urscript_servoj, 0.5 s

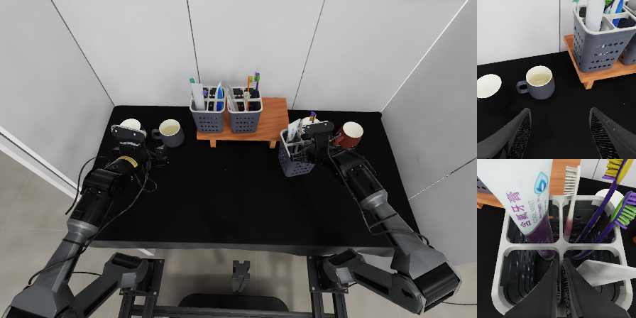R joints 21 67 -61 -11 48 14, 312 -211 239, 65 14 -74, 21 -98 0, 3. L joints -16 55 -53 5 36 -4, 302 239 268, 80 -17 -57, -21 -98 -1, 59. Camera -95 10 883, 50 -2 -87, -1 -100 2
servoj([0.3712, 1.1681, -1.0680, -0.1853, 0.8346, 0.2457]) # right
rq_move(247) # right
servoj([-0.2744, 0.9571, -0.9260, 0.0841, 0.6322, -0.0736]) # left
rq_move(104) # left

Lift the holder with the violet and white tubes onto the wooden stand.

servoj([0.5584, 1.4324, -1.4841, -0.4542, 1.0586, 0.6379]) # right
rq_move(255) # right
servoj([-0.2744, 0.9571, -0.9240, 0.0841, 0.6328, -0.0736]) # left
rq_move(102) # left
